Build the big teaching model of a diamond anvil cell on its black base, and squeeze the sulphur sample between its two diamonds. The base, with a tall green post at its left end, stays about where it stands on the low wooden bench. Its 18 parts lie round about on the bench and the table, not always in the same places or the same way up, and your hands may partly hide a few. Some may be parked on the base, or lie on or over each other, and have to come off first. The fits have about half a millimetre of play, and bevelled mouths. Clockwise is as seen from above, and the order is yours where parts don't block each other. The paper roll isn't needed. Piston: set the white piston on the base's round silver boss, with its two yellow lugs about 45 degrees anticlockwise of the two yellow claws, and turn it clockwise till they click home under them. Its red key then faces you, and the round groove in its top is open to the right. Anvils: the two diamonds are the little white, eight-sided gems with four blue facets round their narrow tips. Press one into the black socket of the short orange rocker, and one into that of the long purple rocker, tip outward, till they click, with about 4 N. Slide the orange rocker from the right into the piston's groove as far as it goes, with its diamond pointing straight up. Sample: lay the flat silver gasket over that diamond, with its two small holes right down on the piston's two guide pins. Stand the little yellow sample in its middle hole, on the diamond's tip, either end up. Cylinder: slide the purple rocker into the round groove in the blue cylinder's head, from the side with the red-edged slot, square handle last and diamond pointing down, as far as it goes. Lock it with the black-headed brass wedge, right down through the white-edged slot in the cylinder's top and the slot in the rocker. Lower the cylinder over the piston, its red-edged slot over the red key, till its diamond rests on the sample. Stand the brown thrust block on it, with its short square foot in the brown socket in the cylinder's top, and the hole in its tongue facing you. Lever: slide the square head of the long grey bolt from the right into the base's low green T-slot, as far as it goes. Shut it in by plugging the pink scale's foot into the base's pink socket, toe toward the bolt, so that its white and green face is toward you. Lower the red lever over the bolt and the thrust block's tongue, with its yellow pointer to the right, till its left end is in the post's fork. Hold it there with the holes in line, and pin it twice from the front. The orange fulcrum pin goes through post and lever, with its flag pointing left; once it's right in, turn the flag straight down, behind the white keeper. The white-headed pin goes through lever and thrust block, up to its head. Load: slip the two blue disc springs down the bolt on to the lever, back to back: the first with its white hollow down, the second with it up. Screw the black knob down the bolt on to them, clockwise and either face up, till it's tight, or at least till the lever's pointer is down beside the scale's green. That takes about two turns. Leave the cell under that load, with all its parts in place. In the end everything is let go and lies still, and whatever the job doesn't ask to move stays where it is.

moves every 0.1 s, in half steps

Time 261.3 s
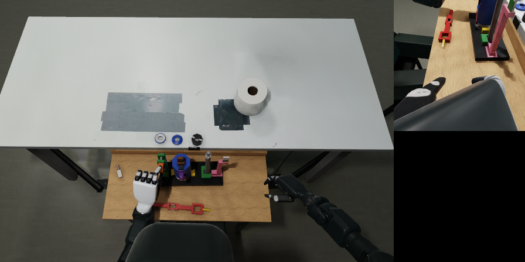C564 R563769318414551503503499600035e616708249 L470758337571500570502400498039e433777245

L500498502500500500460
L500498502500500500460
L500498500500500500486
L500500500500500500487
L500500500500500500487
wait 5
L500500500499500514490
L498502498499500528490
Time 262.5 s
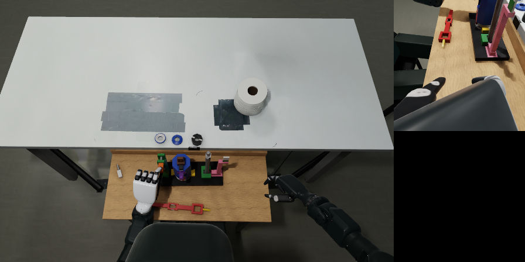C564 R563769318414551503503499600035e616708249 L470758337571504570507400499017e432777245

L496504500500500536490
L496502500500500536490
L496502500500500536490
L498502498500500538490
L498502498500500538490
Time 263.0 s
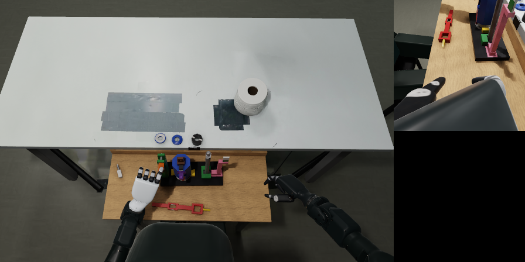C564 R563769318414551503503499600035e616708249 L469760337566526570538407498017e422776244

L498502498500500536490
L498500500500500536490
L498498502500500536490
L498498502500500536490
L498498502500500536490
